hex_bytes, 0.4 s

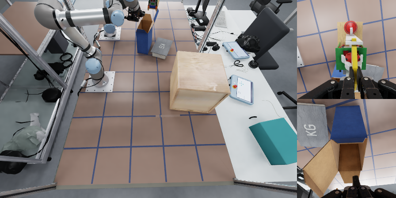R -69 580 1101, 15 77 63, -97 0 23, 0. L 67 435 1525, 1 100 0, 99 -1 -17, 8. Camera 993, 2 87 49, 100 -2 0

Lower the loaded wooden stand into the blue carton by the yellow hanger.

800800800800800800FFF73B77973B7FE80184BFF3
